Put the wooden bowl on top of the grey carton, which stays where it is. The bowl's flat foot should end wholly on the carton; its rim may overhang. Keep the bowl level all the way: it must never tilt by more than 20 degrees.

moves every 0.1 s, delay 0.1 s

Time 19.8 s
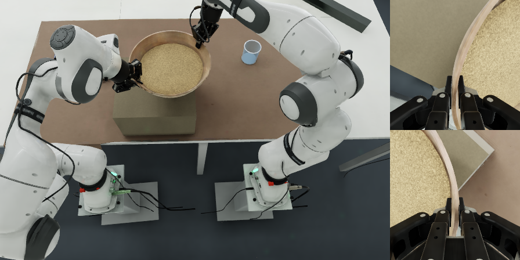C567 R507691420471592474570539560012e586634335 L452690376530592526565461565010e393660250

R458510500498498504490 L469512494504505499490
R462515500498498504490 L475517493504505499490
R464517501498498504490 L478520493504505499490
R467517501499498504490 L480520492504504498490
R471515502499498504490 L484518492505504498490
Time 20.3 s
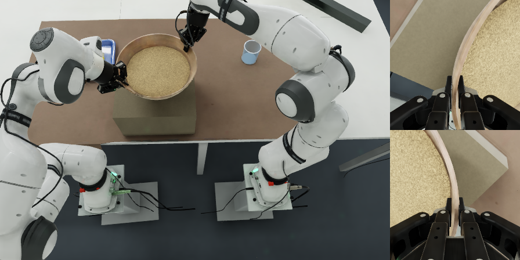C567 R495695419470592473571540558012e583635338 L439693376530592525567461563010e391663247

R478514502500498503490 L492517492505504499490
R484513503500498503490 L498516493505504499490
R488512503501498503490 L502514493505504499490
R489512503501498503490 L504514493505504499490
R490512502501498503490 L505514492504504499490
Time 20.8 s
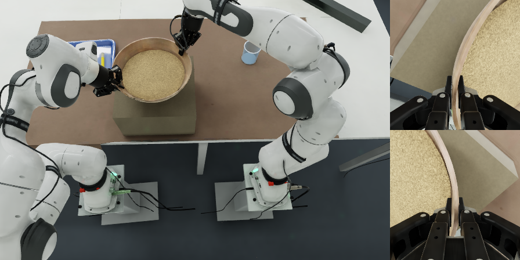C567 R491700419470591472571541558012e582636341 L434698376530592525567461563010e390665245

R491512502501498503490 L505514491504504499490
R491512501501498503490 L506514491504504498490
R492510501501498503490 L507511491504504498490
R492507501501498503490 L508509490504503498490
R493505501501497503490 L508506490504503498490
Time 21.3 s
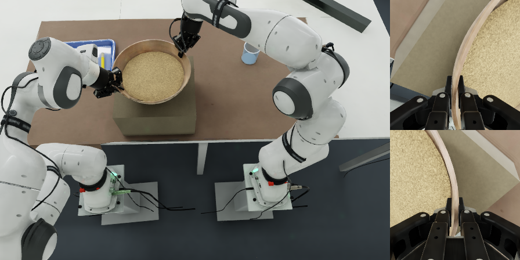C567 R490703419470591473571541557012e582636341 L434701377530592525567461563010e390666245

R493504501501497503490 L509505490504503498490
R493504501501497503490 L509505490504503498490
R493504501501497503490 L509505490504503498490
R493504501500497503490 L509505490504504498490
R494504501500498503490 L509504491503504498490
R494504501 L508502492502504498490
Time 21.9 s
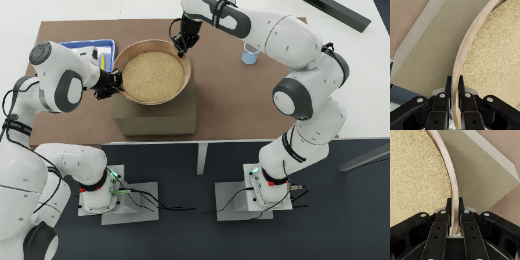C567 R490703419470591473570541559011e582636341 L434702376530591528567459562010e390668243

R495504501 L507501493500503498490
R495504501 L507501495499503499490
R495504501 L506501496498502499490
R496504501 L505501497498502499490
R496504501 L505501497498502499490
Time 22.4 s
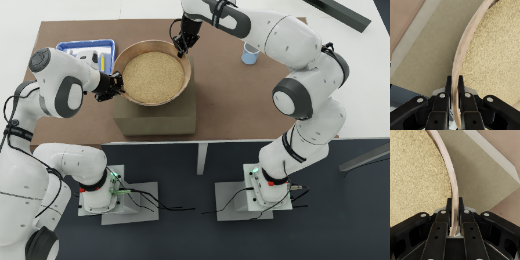C567 R489703419469591473568541560011e582636341 L434703375531590530568457559010e389672241

R496503501 L505501497498502499490
R496503501 L505501497498502499490
R496503501 L505501498498502499490
R496503501 L505501498498502499490
R496503501 L505500498498502499490
R496503501 L505500498498502499490
R496503501 L505500498498502499490
R496503501 L505500498498502499490
R496503501499501501540 L505500498498502499540
R496503501499501501540 L505500498498502499540
R496503501499501501540 L505500498498502499540
R502507502499501499528 L499505498496500501528
R507511503499501497516 L494510500496499503516
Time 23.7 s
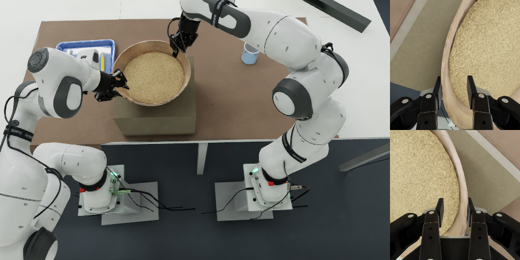C567 R486701418466590473567543560040e581636341 L438700374535589531569454556041e388672241

R510512503498501497500 L491514501495498503500
R510512503498501497500 L490515501495498503500
R509511502499501497500 L491513502495497503500
R507509501 L491509503497497503500
R506505500 L492504503498498502500
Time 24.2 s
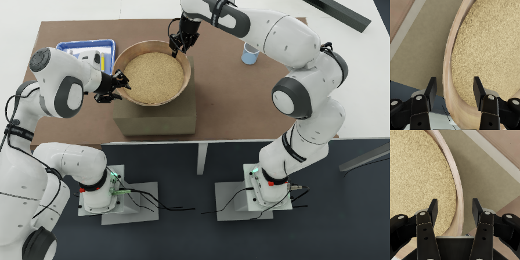C567 R487703419466590472568544559051e581636341 L438702374534590528569456557051e387672241

R504501500 L494501502
R503500500 L496499501
R502499500 L498497500
R508480504 L493479494
R514462509 L487461489
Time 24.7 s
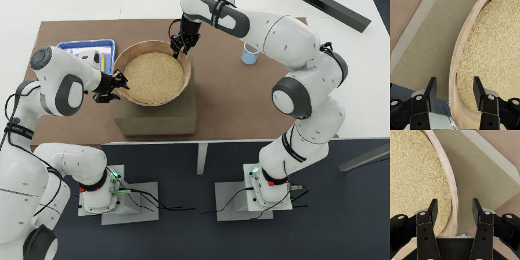C567 R488704419468591472569542559051e581637342 L435703374532591527569458559051e388670242

R521441515 L481441483
R525427520 L477429480
R518444516 L484447485
R508467511 L492468490
R500489507 L499489496
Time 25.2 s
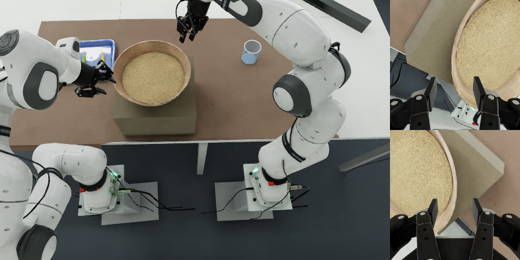C567 R496685424468591474569541559051e583637343 L428684369533591527569458559051e388670242

R496501504 L502499498
R495503504 L502502499
R495501503 L503501499
R495499503 L503501499
R496498502 L503501499
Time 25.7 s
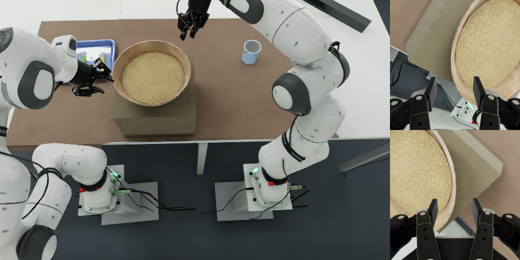C567 R496684425468591473569542559051e582637344 L428682368533591527568458559051e388670242

R498498501 L503501499
L502501499
L502501499
hold
hold
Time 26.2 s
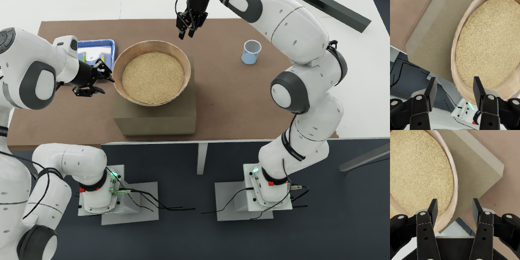C567 R495683425468591473569542559051e582638346 L428683368532591527569458559051e388670242

hold
hold
hold
hold
hold
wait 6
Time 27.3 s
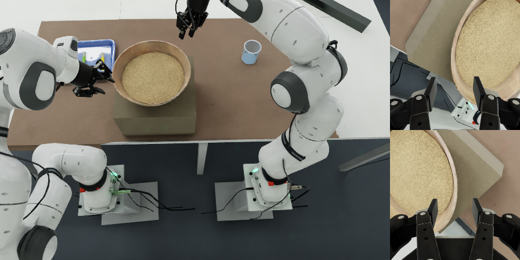C567 R495683425468591473569542559051e582638346 L429683368532591527569458559051e388670242

hold
hold
hold
hold
hold
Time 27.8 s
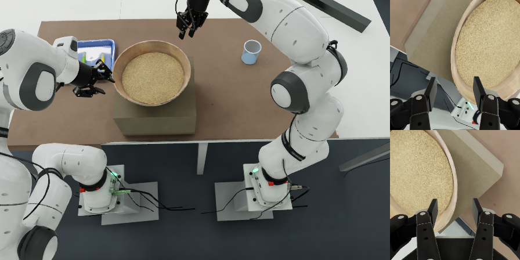C567 R495683425468591473569542559051e582638346 L429683368532590528569457559051e388671242

done
